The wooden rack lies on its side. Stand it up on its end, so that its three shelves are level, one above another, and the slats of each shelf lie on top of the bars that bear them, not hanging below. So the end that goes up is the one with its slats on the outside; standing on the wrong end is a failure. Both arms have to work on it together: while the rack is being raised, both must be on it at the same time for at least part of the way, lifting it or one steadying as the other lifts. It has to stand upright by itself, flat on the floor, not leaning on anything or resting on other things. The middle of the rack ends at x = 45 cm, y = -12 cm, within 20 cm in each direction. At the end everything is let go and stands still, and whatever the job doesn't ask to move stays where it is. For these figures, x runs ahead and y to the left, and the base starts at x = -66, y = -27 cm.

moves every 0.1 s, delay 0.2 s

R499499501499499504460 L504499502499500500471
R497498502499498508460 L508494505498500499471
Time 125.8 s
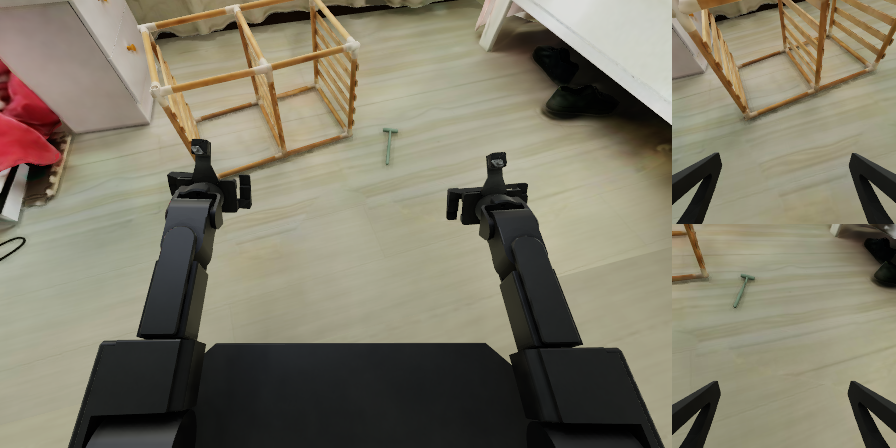C559 R577631349510555583599485499099e582604232 L439625352489550586599512505099e436605234

R501494504498498512465 L515491507497500498483
R503490506497498515486 L521485511498500497500
R505485510499498515500 L527480514499501496500
R505485511499498516500 L526479513498501497500
R505489509498498516500 L524480512498501497500
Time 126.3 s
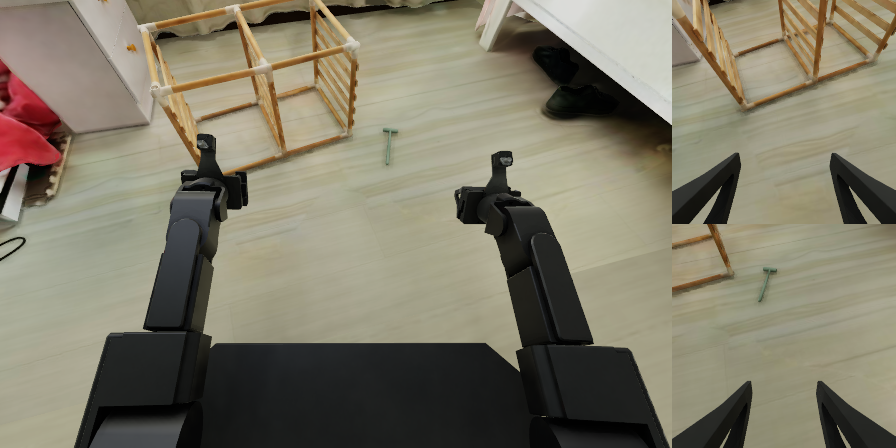C559 R573631348492561579600507504050e583604233 L442625353490557581599511505069e437605237

R505492508497498516500 L525479513499501497500
R505493508497498516500 L525480512498501497500
R505492509497498516500 L525480512498501497500
R505493509496498516500 L524480512498500497500
R505493509496498516500 L524480512498500497500
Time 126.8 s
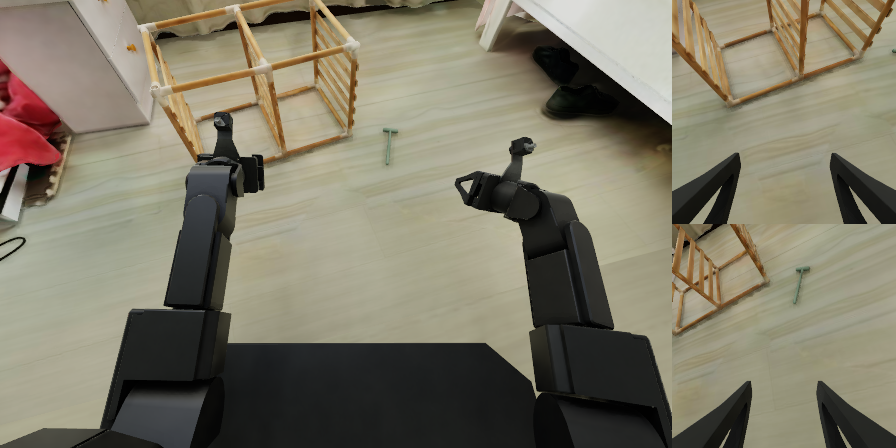C559 R570627350467559574592539510050e585603237 L451620357492565576600507505069e443605245

R504493508497498516500 L526481512498501497500
R504494508496498516500 L524482512498501497500
R504495508496498517500 L524484511497501497500e506494521
R504494509496498517500 L524486511496500497500e504493522
R504494508496498516500 L524488511496502498500
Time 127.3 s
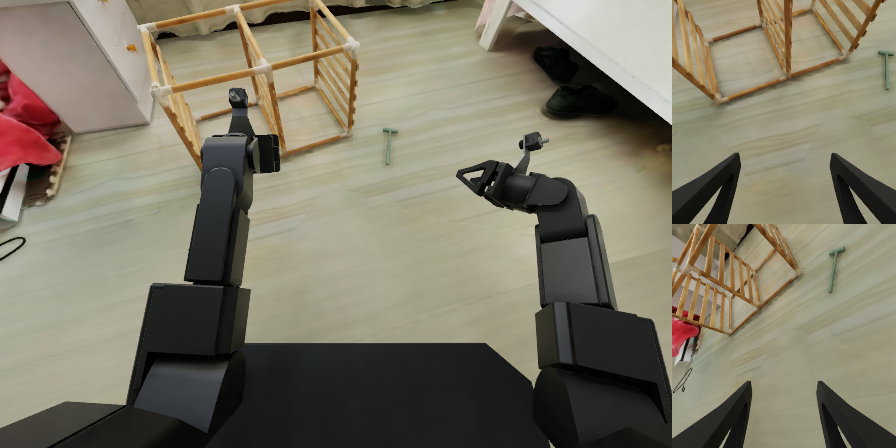C559 R568623352444550566574567511050e586602242 L460613361494570571600503506069e448603253

R503494508496498516500 L521490511496501497500
R503494508496498517500 L525490510495501496500
R502494509496498518500 L527490510495501496500
R502495508495498517500 L526489511496501497500e505489523
R500495508495498517500 L524490510495501498500e502488523
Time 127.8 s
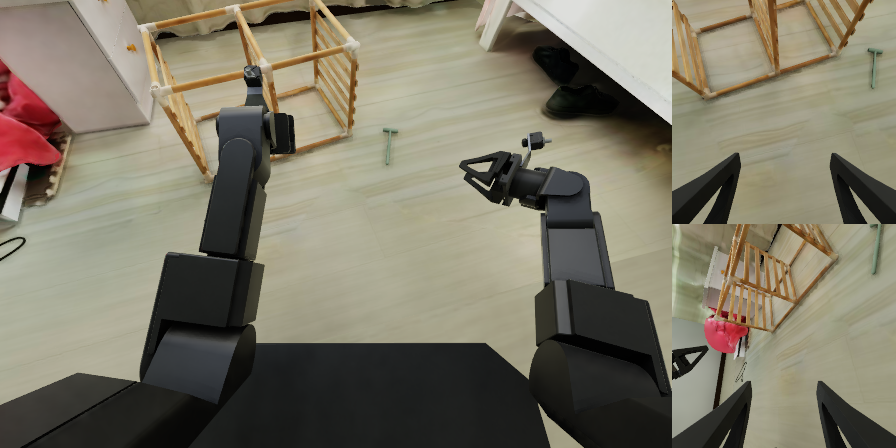C559 R567620354427534559548587510050e586600249 L468608364497576565600499506069e451600262

R499494508496498518500 L523490510495502499500
R499495508496498517500e507493515 L516490510496500498500
R497498507497499511500e510493510 L515494506497501498500
R497503504496497506500 L517495505498501498500e500492514
R499498504497498508500 L514496505497500498500e496491514
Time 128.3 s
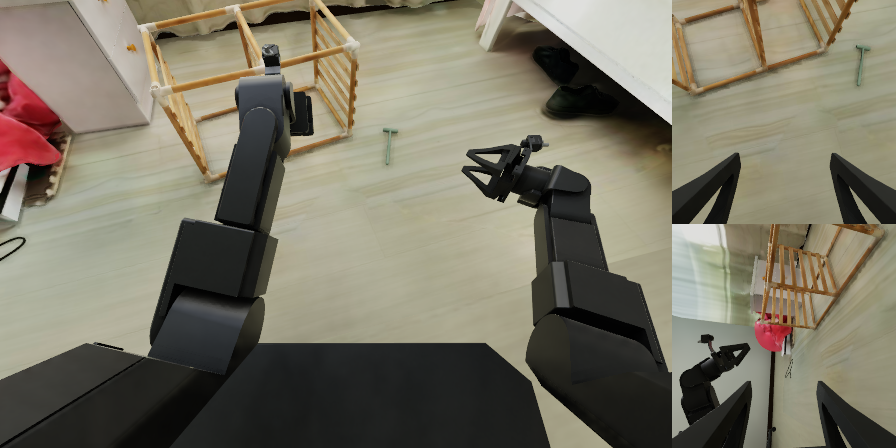C559 R566616356417513554519598506050e586598255 L476603368499580560600496506069e454595271

R499497506497499508500 L511494506497502500500
R499496506498499507500e509493508 L503494507
R500497505499500505500e512493506 L502498504
R499502503498497502500 L504498503498500499500
R500498504498498505500 L507497504e493491512
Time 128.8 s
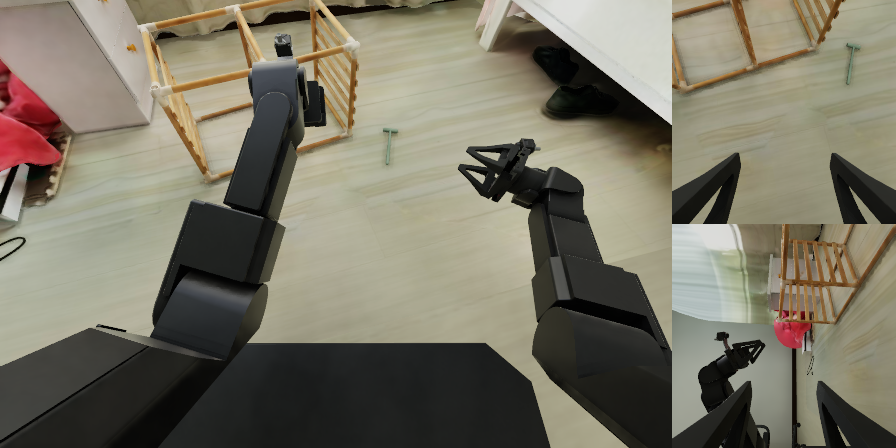C559 R565615357414502551504600503050e588596258 L482601370501582557600494506069e455592276

R498498506498499506500 L508494506498500499500e492489515
R499497505499500503500 L503495505499502503500
R499499504e506496503 L496499504
R499498503e506497503 L495502502
R498502500 L495502502
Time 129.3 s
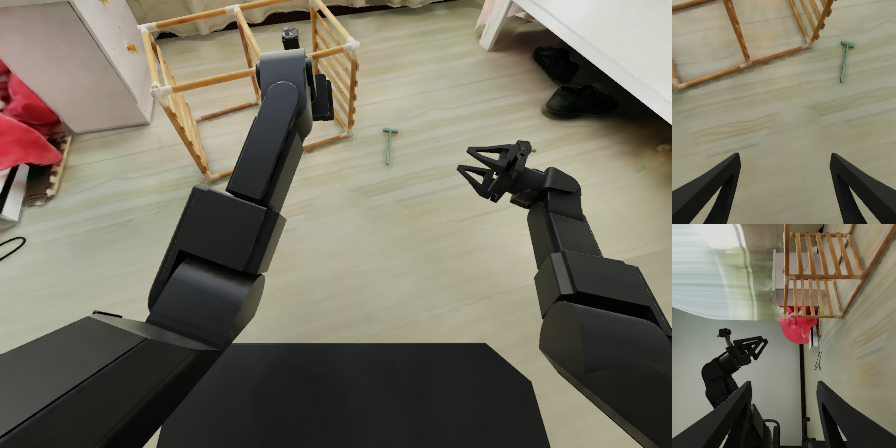C559 R565614357413498550498600501050e590595260 L485599370503584555600492506069e454589279

L496501502
R501499501 L496501502
R501499501 L497500502
L498499501
hold
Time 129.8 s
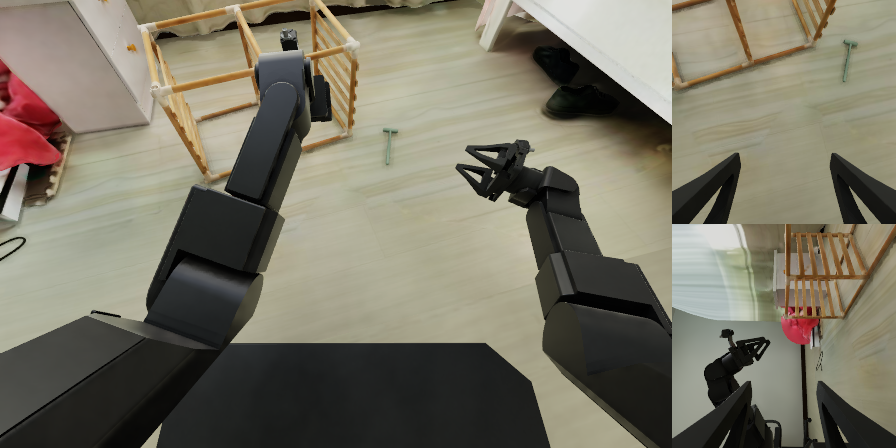C559 R565615357413498549498600500050e591594260 L484600371502584554600493506069e453589279

hold
B504498502
B509497505
B514495506
B518493507
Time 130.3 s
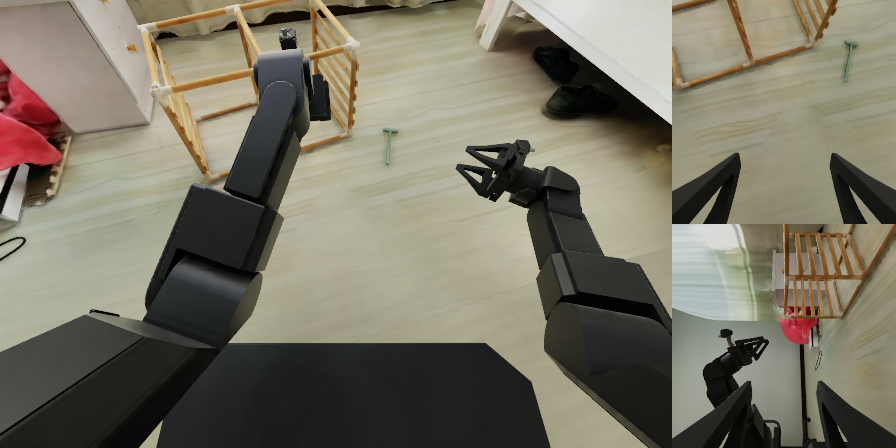C559 R565615357413499549499600500050e591594260 L484600371502584554600493506069e453589280

B519493508
B520492508
B519492508
B519492508
B519492508
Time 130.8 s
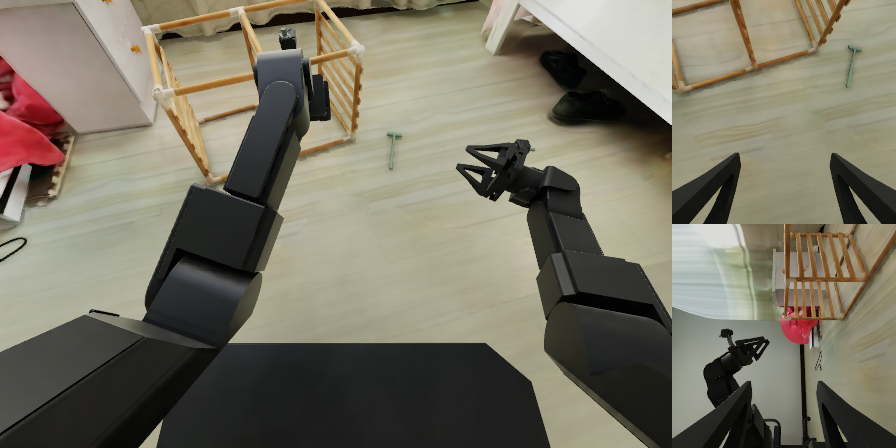C559 R565615358413499549498600500050e591594260 L484600371502584554600494506069e453589279

B519492508
B520492508
B520492508
B520492508
B520492508
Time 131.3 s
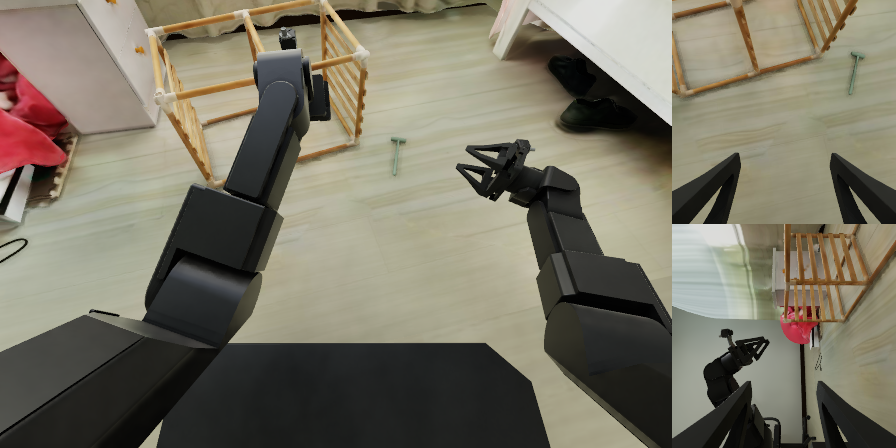C559 R565615358413499549498600500050e591594260 L484600371502584554600494506069e453589279

B519492508
B519492508
B519492508
B519492508
B520492508
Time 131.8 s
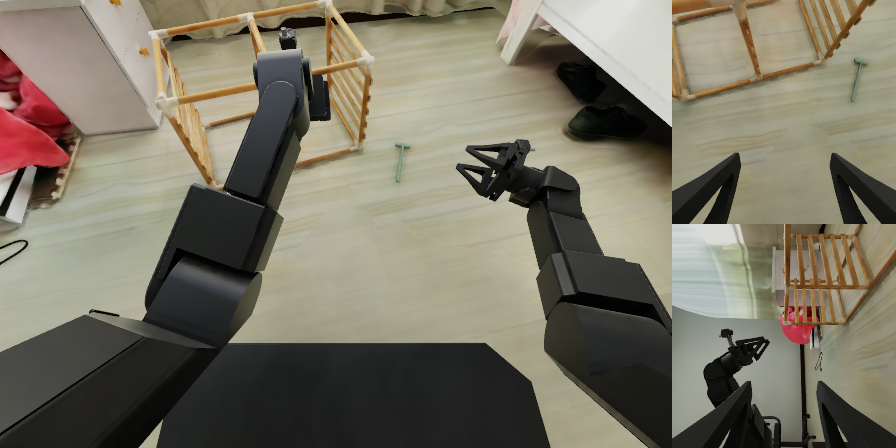C559 R565615358413499549498600500050e591594260 L484600371502584554600494506069e453589279

B520492508
B520492508
B520492508
B519492507
B519492508
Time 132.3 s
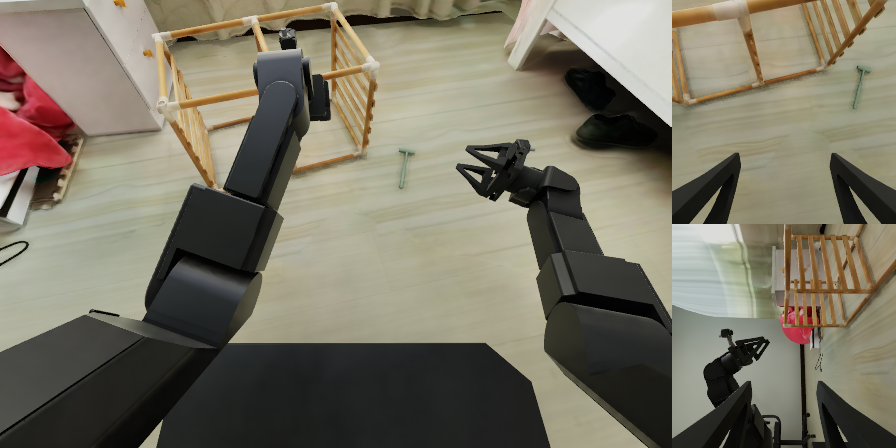C559 R565615358413499549498600500050e591594260 L484600371502584554600493506069e453589279

B519492508
B519492508
B519492508
B519492508
B519492508
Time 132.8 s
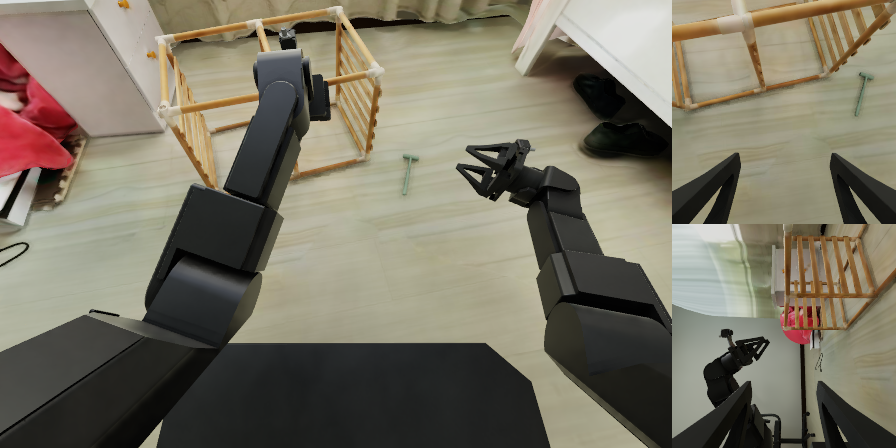C559 R565615358413499549498600500050e591594260 L484600371502584554600493506069e453589279

B520492508
B520492508
B520492508
B520492508
B519492508
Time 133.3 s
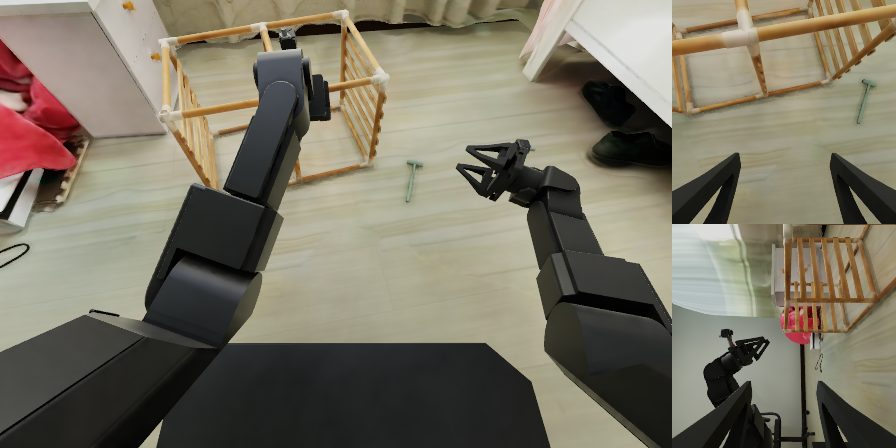C559 R565615358413499549498600500050e591594260 L484600371502584554600493506069e453589279

B519492507
B519492507
B519492508
B519492508
B519492508
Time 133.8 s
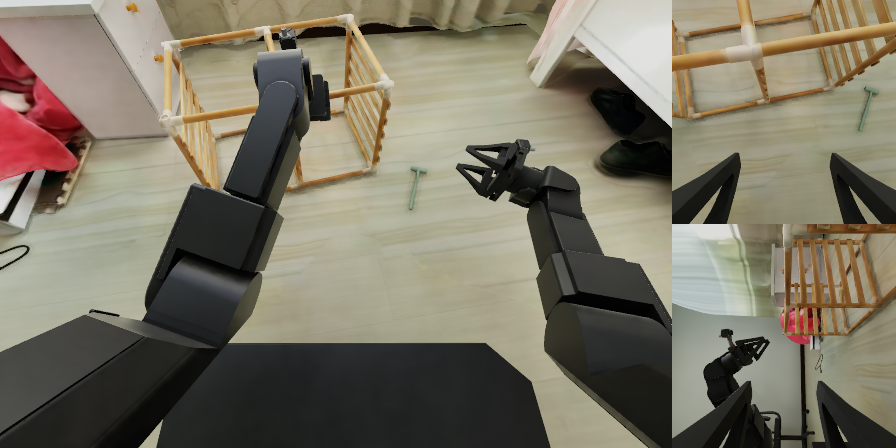C559 R565615358413499549498600500050e591594260 L484600371502584554600493506069e453589279

B519491508
B519491508
B520491508
B520492508
B520492508
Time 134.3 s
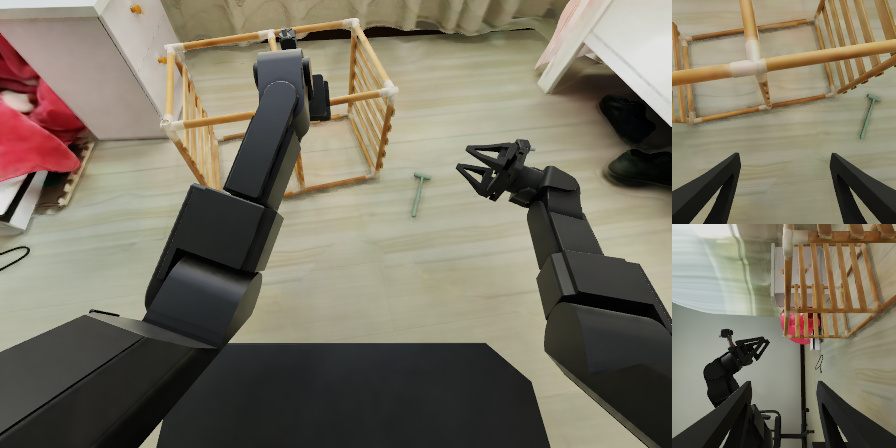C559 R565615358413499549498600500050e591594260 L484600371502584554600494506069e453589279

B519492508
B519492508
B519492507
B519492507
B519492508
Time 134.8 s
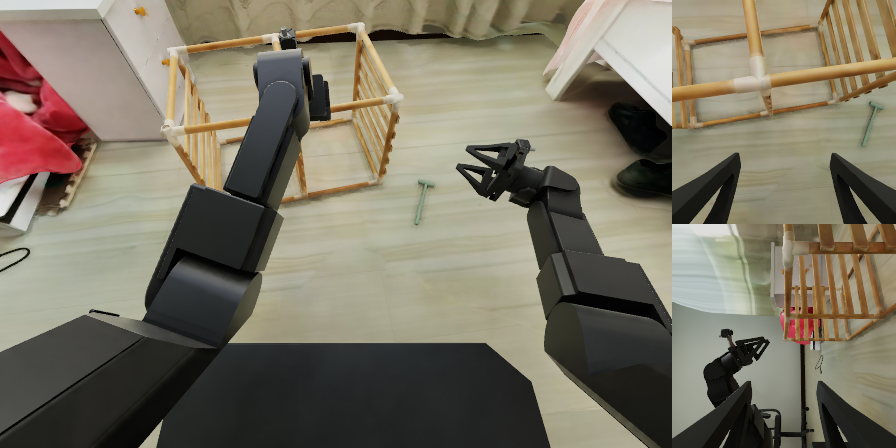C559 R565615358413499549498600500050e591594260 L484600371502584554600494506069e453589280

B519492508
B519492508
B519492508
B520492508
B520492508
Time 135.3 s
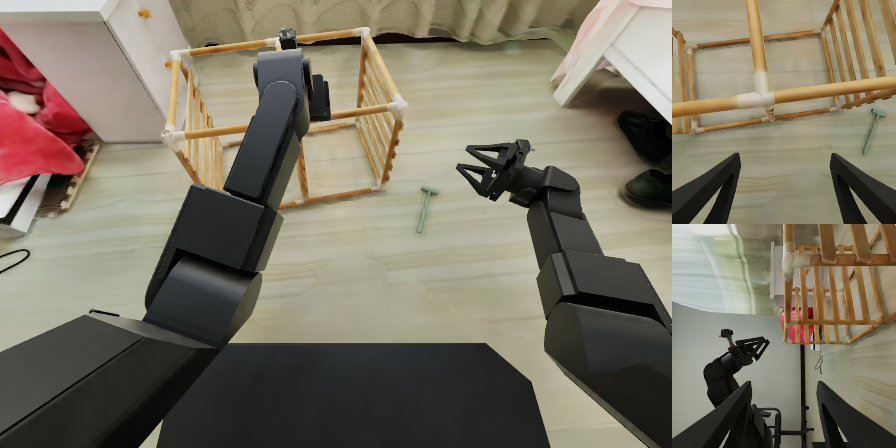C559 R565615358413499549498600500050e591594260 L484600371502584554600494506069e453589280

B520492508
B519491508
B519491508
B519491508
B519492508
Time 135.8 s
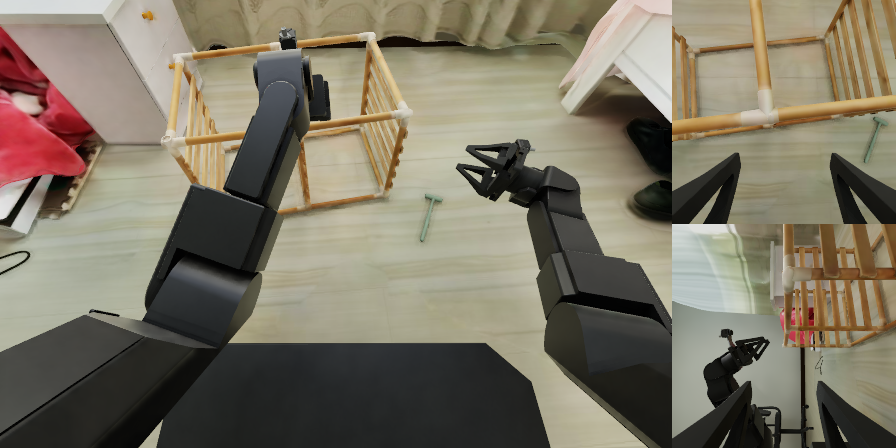C559 R565615358413499549498600500050e591594260 L484600371502584554600493506069e453589279

B519492508
B519492508
B519492508
B519492508
B519492508
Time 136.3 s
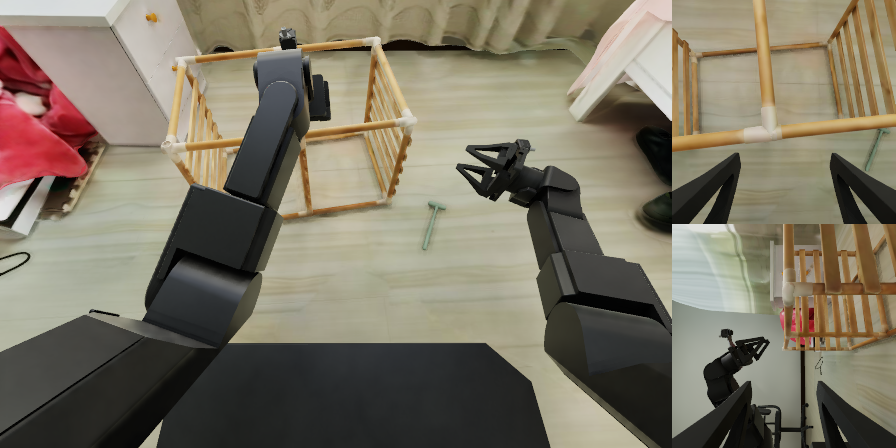C559 R565615358413499549498600500050e591594260 L484600371502584554600493506069e453589279

B519492507
B519492508
B519492508
B520491508
B520491508
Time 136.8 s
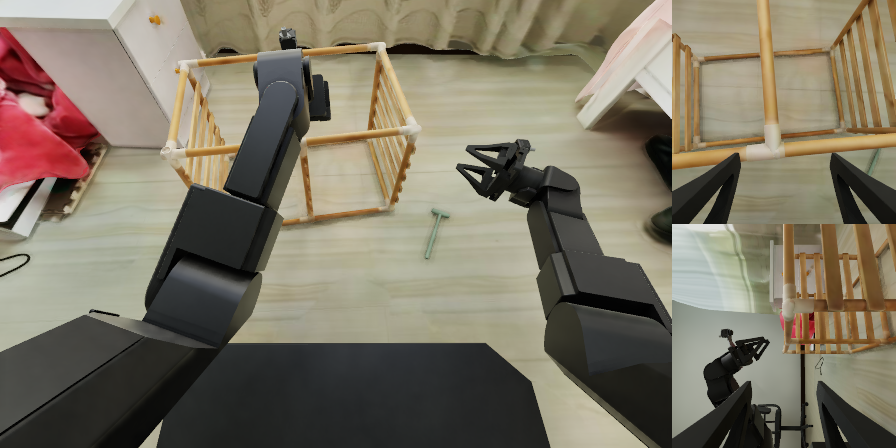C559 R565614358413499549498600500050e591594260 L484600371502584554600493506069e453589280

B520491508
B519492508
B519492508
B519492508
B519492508
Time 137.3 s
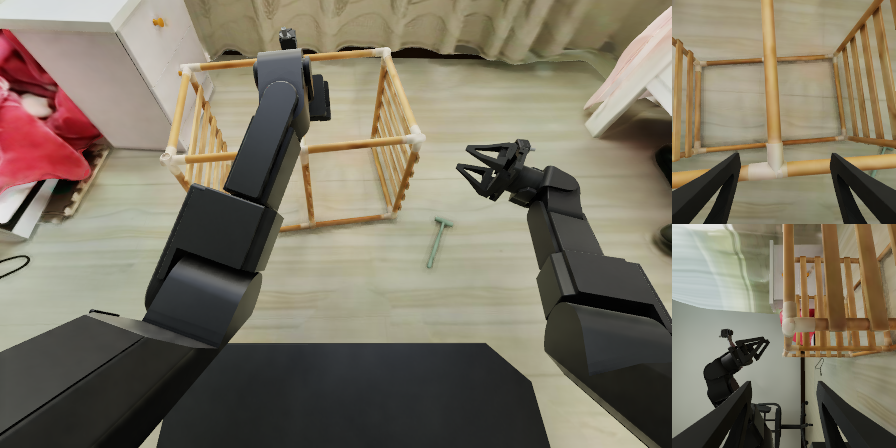C559 R565614358413499549498600500050e591594260 L484600371502584554600493506069e453589279

B519492508
B519491508
B519491507
B519491508
B519492508
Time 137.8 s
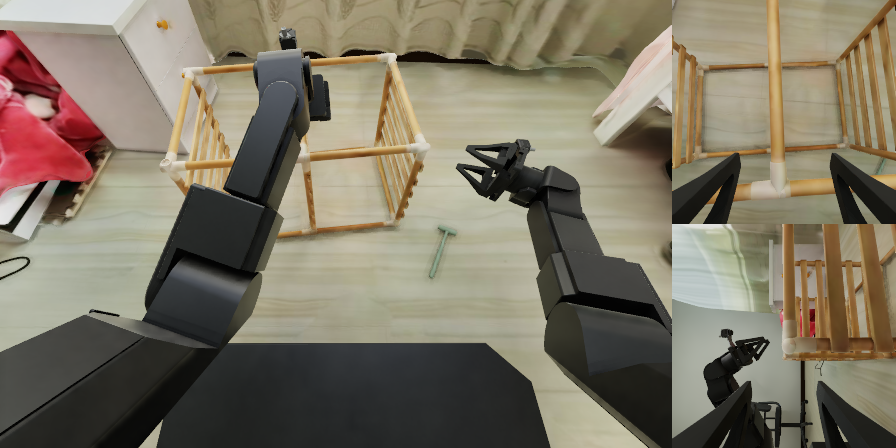C559 R565614358413499549498600500050e591594260 L484600371502584554600493506069e453589279

B519492508
B519492508
B519492508
B519492508
B519492508
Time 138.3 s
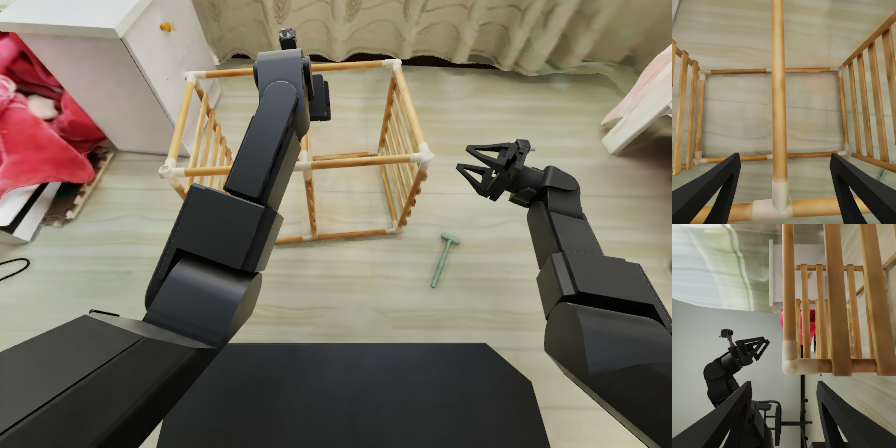C559 R565614358413499549498600500050e591594260 L484600371502584554600493506069e453589279

B519492508
B519491508
B519491507
B519491507
B519492508
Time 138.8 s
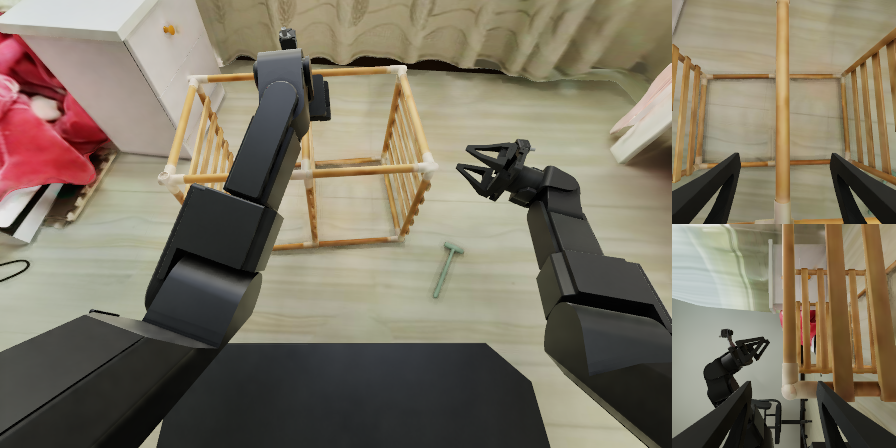C559 R565614358413499549498600500050e591594260 L484600371502584554600493506069e453589279

B519492508
B515494506
B510495503
B505497502
hold
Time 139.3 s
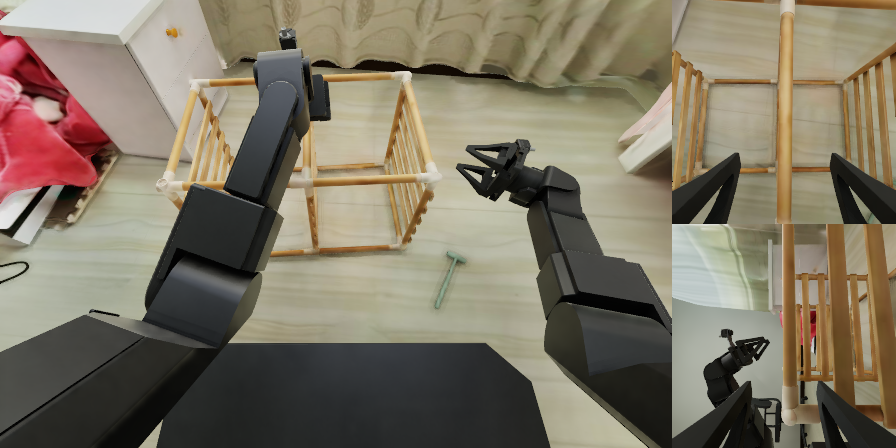C559 R565614358413499549498600500050e591594260 L484600371502584554600493506069e453589279

hold
hold
R488503506 L501513507
R477505511 L501526514
R466505514 L500536515
R463506511 L501536512496499500500
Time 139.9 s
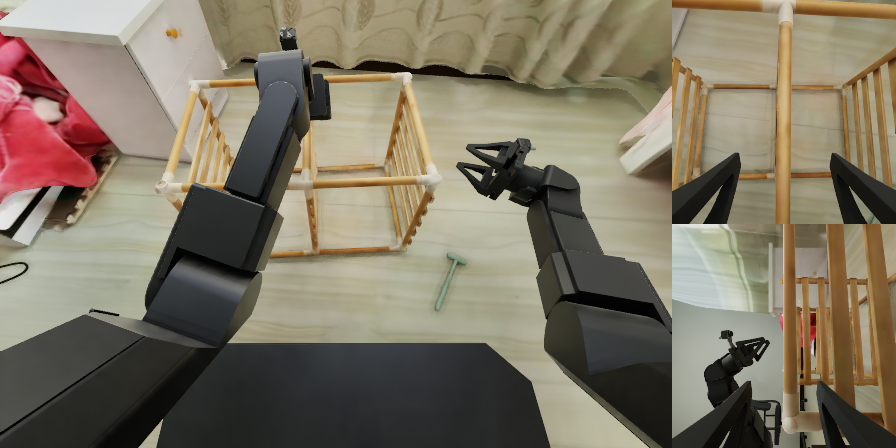C559 R565614359414499551499600501050e591594261 L484601373502582557600493506069e453589280

R470506508e492498511 L504529510e499494508
R480506506e497497508 L504521507e497494507
R483505504 L500517506499501503500
R487504504 L495516505
R485503503 L496516504
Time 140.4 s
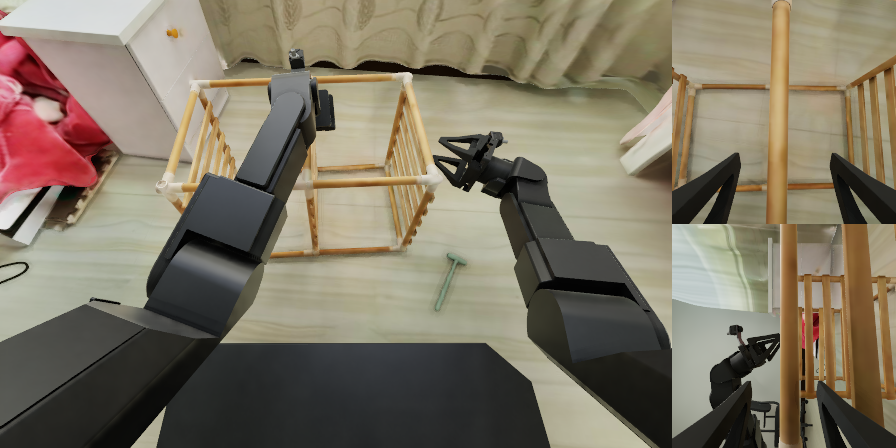C559 R553615364413498550498600501050e586593266 L486613379503583555600492506069e453587283

R484504503 L497514503
R486503503 L498512503
R487503503 L499511503e495495505
R487503502 L499511503e494495506
R486504502 L496509504
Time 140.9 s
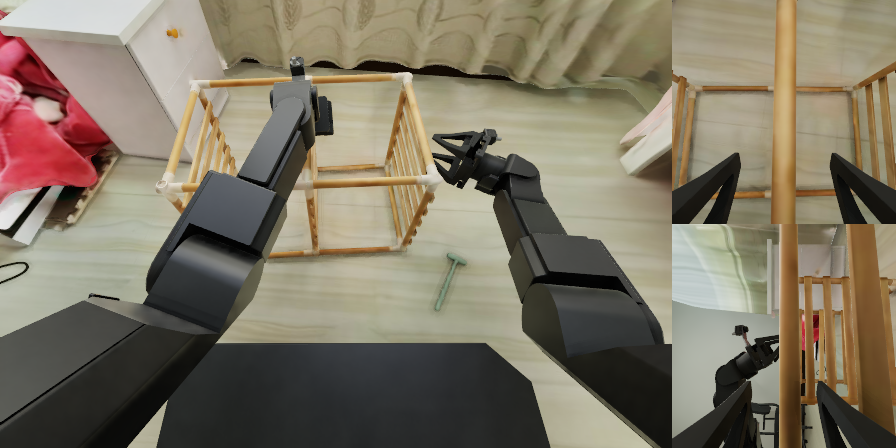C559 R550615366414498550498600501050e585592268 L485617381503584555600492506069e453586284

R488504501 L491509502
R491503500 L491508500
R493503499e501499501 L492505500
R493503499 L493505500
R495504498 L495504500
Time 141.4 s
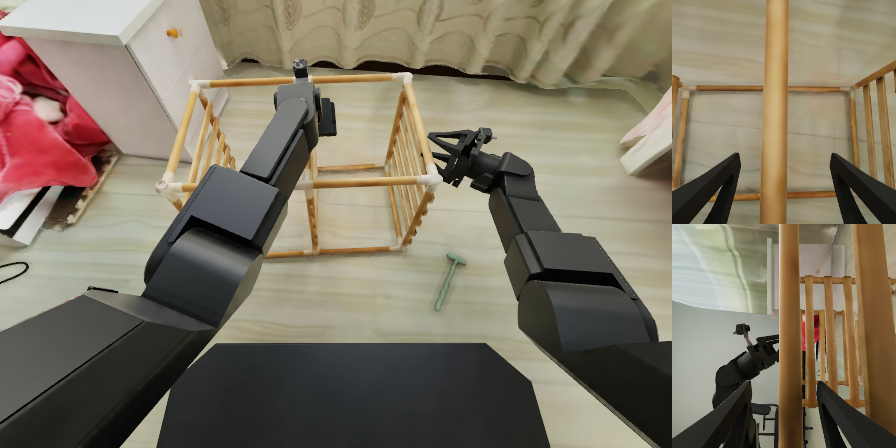C559 R547615367414498550498600501050e584592269 L486619382503584555600493506069e453584285

R500503499 L498503500
R500503500
R500502500
hold
hold
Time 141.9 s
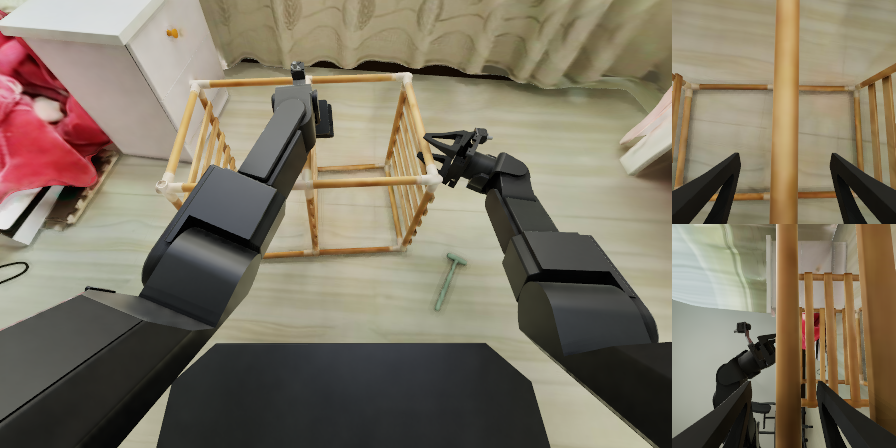C559 R546615367413498549498600500050e584592269 L485620382502584554600493506069e453584285

hold
R500501500500500500460 L500500500500501500460
R500501500500500500460 L500500500500501500460
R500501500500500500464 L499500500500500500460
R500500500500500500484 L500500500500500500466
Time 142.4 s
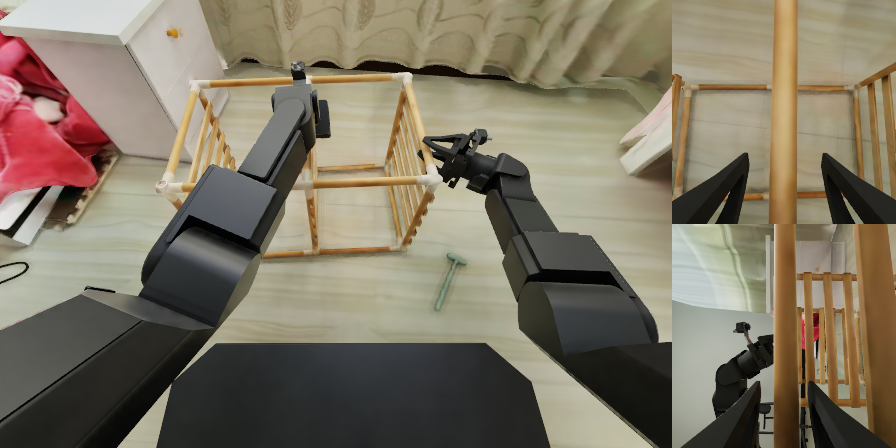C559 R546616367413498549498600500036e584592269 L485620382502584554600493506056e453584285

R500499501500500500484 L501500500500500500482
R500499500500500500484 L501500500500500500484
L500500500500500500484
L501500500500500500484
hold
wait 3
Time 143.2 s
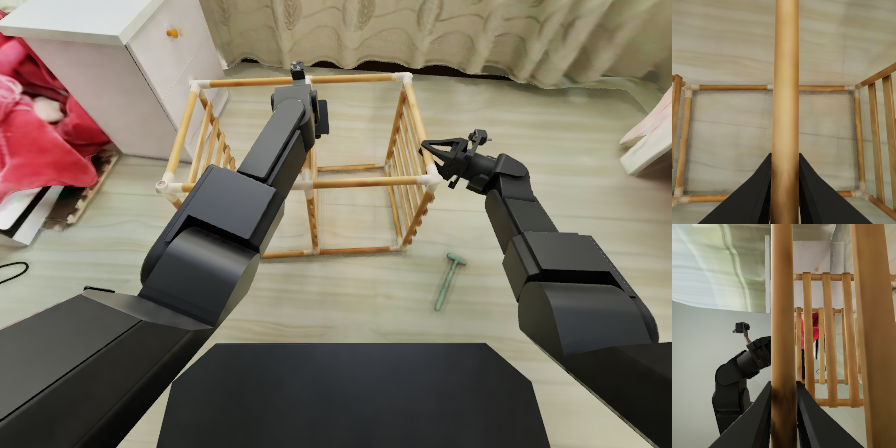C559 R546616367413499549498600500017e584592269 L485620382502584554600494506017e452584286

hold
R500491500 L501491500500500499490
R499481500 L500483500
R497462500503500496490 L498471499501500495490
R494446501504499493490 L496460501503500492490
R491431503507498490490 L494452503506499489490
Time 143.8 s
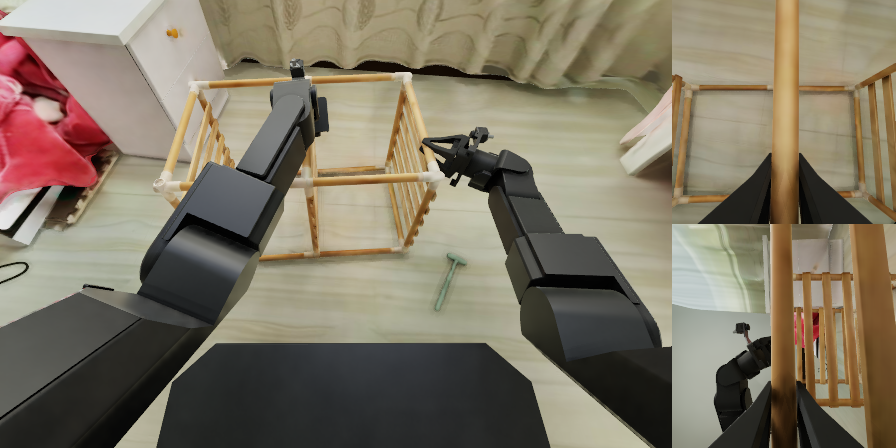C559 R545613366413501549499600496018e585593267 L484618381503586551600493507017e452584286

R490427503508498488490 L494449503507498488490
R489436501508498489490 L494455502506499489490
R486441502509497490490 L494468500505499490490e486499499
R486442504508497491490 L495474500504499490490e487499499
R490451505508498494490 L497480500504501495490
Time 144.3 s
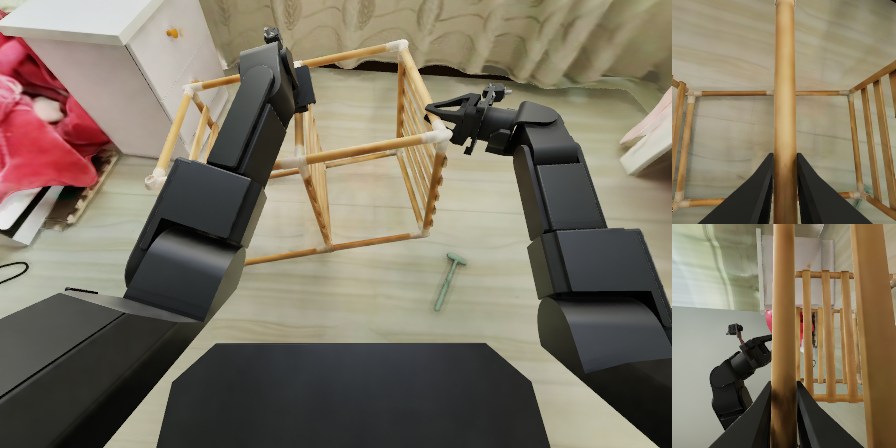C559 R542592366413517547516599494017e590592266 L481603380515583554596476510017e447584285

R489453503509498494490 L501480499503501493490
R486453502507497492490 L502478497503501490490
R482447502507496491490 L500475496503500489490
R485457502507497493490e496488520 L503480496503500492490
R484460500507497493490e495488519 L502481497504501492490
